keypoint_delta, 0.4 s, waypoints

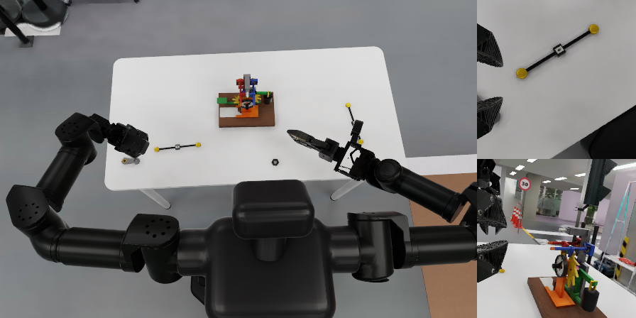R 167 1032 417, -86 15 49, 23 97 9, 17. L -368 1155 413, 21 97 9, -44 17 -88, 38. Camera 1250, -1 95 30, 100 1 0

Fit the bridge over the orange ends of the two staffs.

R500499500498495499501504500 L479514485451498481462514488
